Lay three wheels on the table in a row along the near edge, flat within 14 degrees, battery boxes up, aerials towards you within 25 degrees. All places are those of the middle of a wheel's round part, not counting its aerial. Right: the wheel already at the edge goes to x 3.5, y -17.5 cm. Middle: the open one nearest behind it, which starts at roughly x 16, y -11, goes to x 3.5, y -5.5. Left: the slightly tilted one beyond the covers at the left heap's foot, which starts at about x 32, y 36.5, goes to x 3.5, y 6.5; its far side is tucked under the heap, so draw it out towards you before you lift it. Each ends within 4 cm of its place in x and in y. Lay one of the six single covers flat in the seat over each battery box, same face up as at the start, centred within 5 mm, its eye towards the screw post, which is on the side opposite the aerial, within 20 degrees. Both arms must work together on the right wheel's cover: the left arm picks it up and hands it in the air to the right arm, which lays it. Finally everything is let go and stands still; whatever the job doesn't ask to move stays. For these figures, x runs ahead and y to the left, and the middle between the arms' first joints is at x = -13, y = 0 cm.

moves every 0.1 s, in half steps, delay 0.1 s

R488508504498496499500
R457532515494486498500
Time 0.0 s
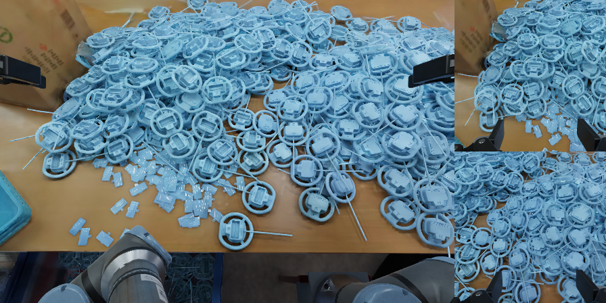C564 R591588328501587549600499501088 L408588326499588548600501499087

R407570525489470495500
R346616533484450492500
R287664525478430490500
R319640517481440490500
R284670494477428487500
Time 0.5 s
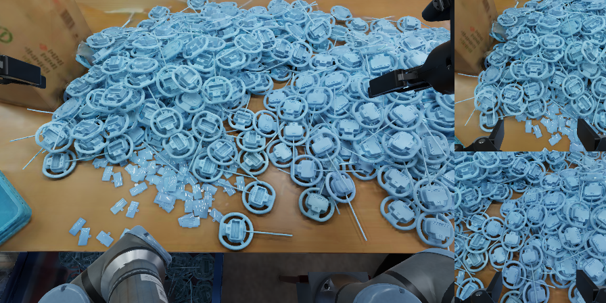C564 R575600332495590543598497519088 L408588326499588548600501499087

R339628487482446491500
R301664457480430487500
R274698418476414482500
R313666424479428484500
R299694384477416480500
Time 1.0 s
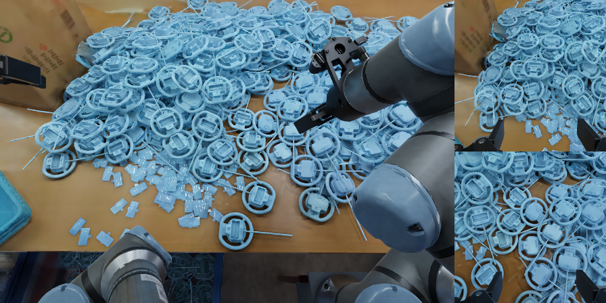C564 R545624328488595529585494553088 L408588326499588548600501499087

R356644405483438486500
R350670368481424482500
R356686333478416478500
R390652358483430482500
R403662335483424479500
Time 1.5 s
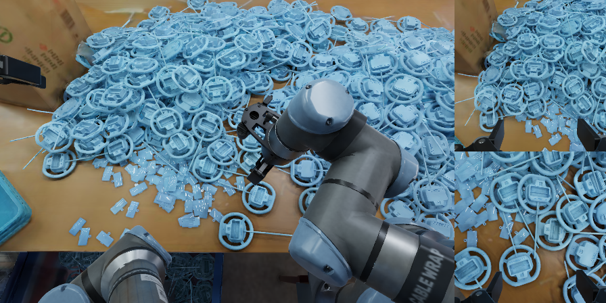C564 R520650311489598514557495582088 L408588326499588548600501499087

R426656329483424479500
R444652327484424477500
R463634342487430480500
R480602374489446483500
R490568417495464489500
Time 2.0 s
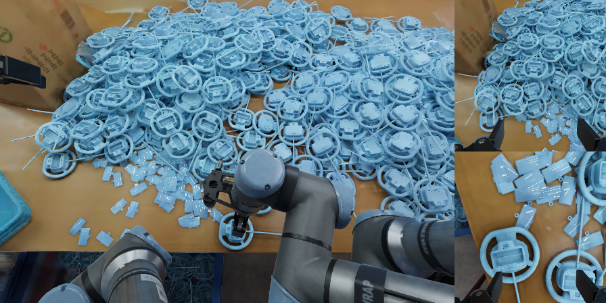C564 R509672288496600503525498597088 L408588326499588548600501499087

R497540450496480495500
R498520474497490498500
R499510487
R499504494
hold
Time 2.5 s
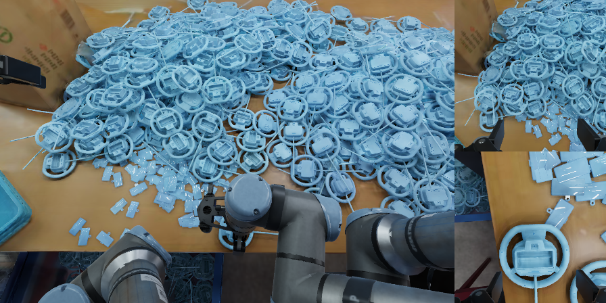C564 R508680278500600500510500599088 L408588326499588548600501499087

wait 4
L498508503
L491528513498496499500
L482560524497492498500
L474598540496488495500
L470640550494484494500
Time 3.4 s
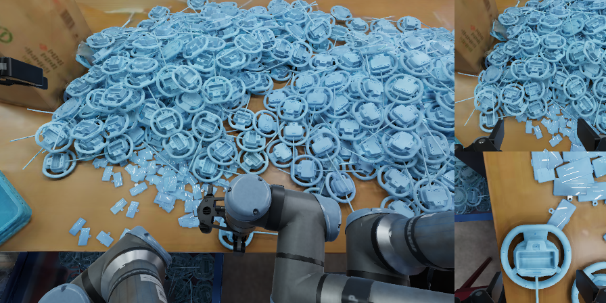C564 R508680277500600499510501600088 L407589327499588548600501499087

L473676556493478493500
L480708556493474493500
L492732548492472490500
L508746534492470490500
L522750517494470491500
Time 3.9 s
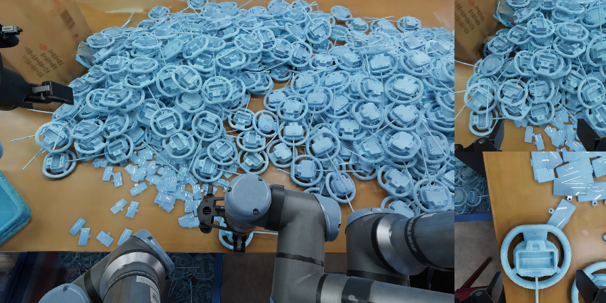C564 R508680278500600499510501600088 L403617335497589545599498511087

L537744498493470493500
L548728481494470494500
L555704467494472494500
L554674459496474495500
L549640458498480496500
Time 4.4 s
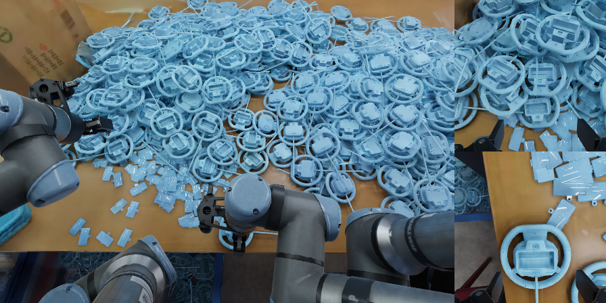C564 R508680278500600499510501600088 L408652335494591541596494527087

L539600463498484496500
L527564474498490499500
L515536484
L508520491
L505510496
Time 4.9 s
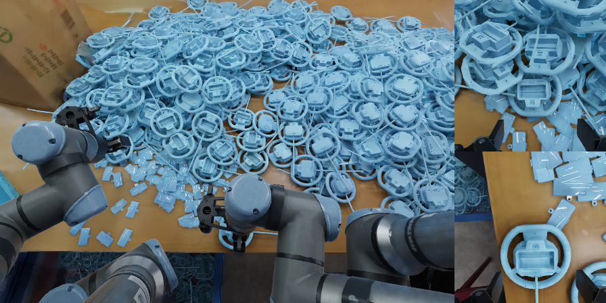C564 R508680278500600499510501600088 L413667331492591540594493534087

L502506497
hold
hold
hold
hold
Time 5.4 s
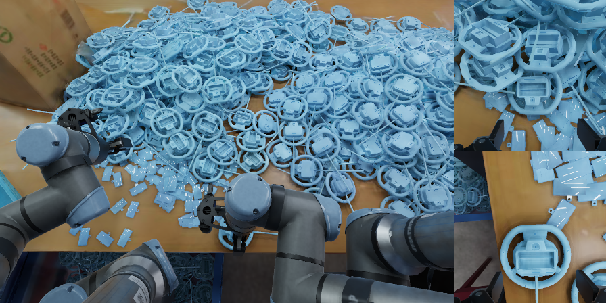C564 R508680278500600499510501600088 L413668330492591540594493535087

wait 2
R496504499503498499483 L496508509498500499480
R493506500503498499483 L493516517499500497480
R489510498503498499483 L489524524498500496480
R487512498 L488528528
R487512498500498500495 L488530528498500496495
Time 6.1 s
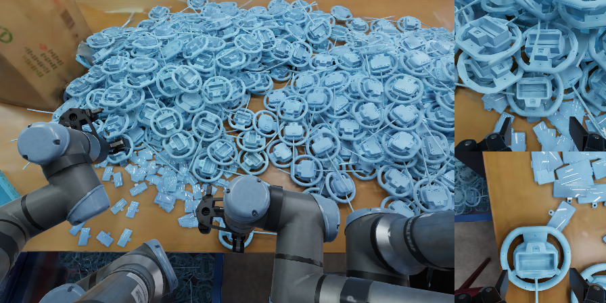C564 R507680278500600500509500600075 L413669331492592539593493535072

R489514498 L487530527
R491514499 L488528526497500498500
R494512498 L488526526
R496512499 L489522524497500498500
R498512499 L490520522
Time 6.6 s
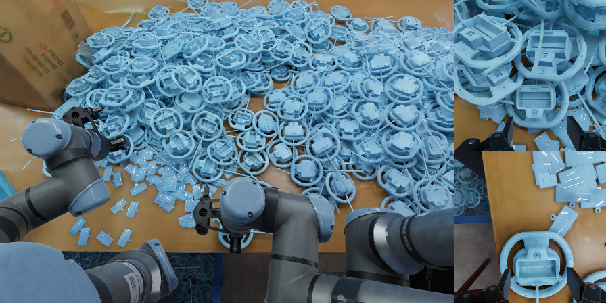C564 R506682277500600500509500600071 L411674335494593537593492535067

R498512499 L491518518
R498512499 L492516516
R501512498 L493514514498502499500
R501510498 L496514514
R501510498 L497512512
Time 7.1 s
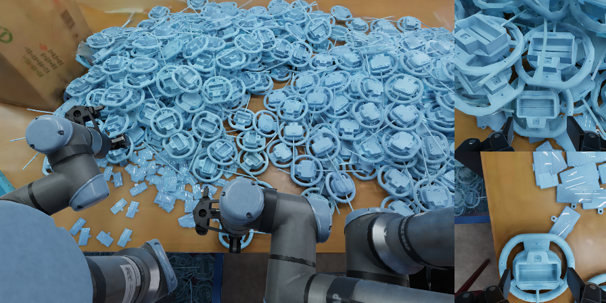C564 R505684277500600500508500600071 L410677338495593536593492535067

R501510498 L497512512
R501508498 L498510511
R501510498 L497510508
R500510500 L497508508
R500510500 L498508506
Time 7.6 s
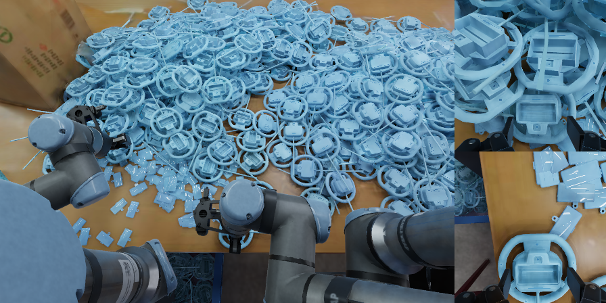C564 R505685277500600500508500600071 L409679339495593536594492534067

R500508500 L498506506
R500506500 L498506506
R501504498 L498506506
L498506506
L499506504
